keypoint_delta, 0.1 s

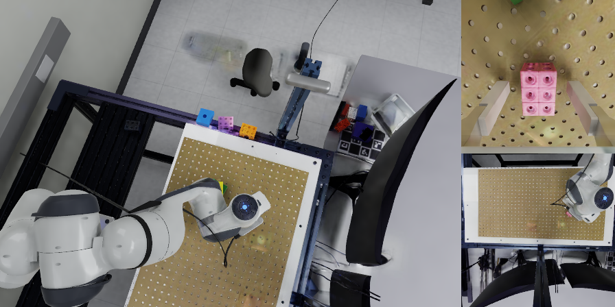R 35 1207 112, 0 100 0, 84 0 54, 79. Camera 1236, 0 96 29, 100 0 0

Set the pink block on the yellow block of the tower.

R499503501496500497505500501
